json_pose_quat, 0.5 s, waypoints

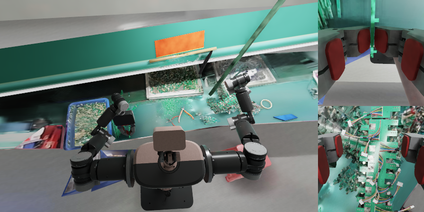R 551 -587 167, 27 -28 -92, -85 -52 -10, 105. L 323 275 26, -26 -3 -96, 3 -100 3, 12. Camera -112 32 1308, 47 -1 -88, -5 -100 -2
{"right": {"position": [0.551, -0.587, 0.167], "rotation": [0.052, 0.849, -0.490, 0.192], "gripper": 0.105}, "left": {"position": [0.323, 0.275, 0.026], "rotation": [0.016, 0.991, 0.012, -0.132], "gripper": 0.012}}

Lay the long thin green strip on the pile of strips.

{"right": {"rotation": [0.052, 0.849, -0.490, 0.191], "gripper": 0.106}, "left": {"position": [0.374, 0.338, 0.027], "rotation": [0.012, 0.990, 0.030, -0.137], "gripper": 0.011}}
